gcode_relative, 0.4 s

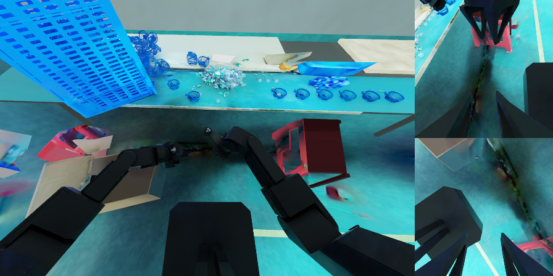R 474 -27 77, 15 26 -95, 85 -53 -1, 46. L 454 118 93, 34 -75 -56, -93 -19 -31, 34. Base. Camera 220 26 632, 50 0 -87, 0 -100 0

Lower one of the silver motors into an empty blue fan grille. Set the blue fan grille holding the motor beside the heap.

T2 G91 G1 X0.0 Y0.0 Z0.0 A0.0 B0.0 C0.0 S34.5
M100 (base) 20.1 -0.8 0.0
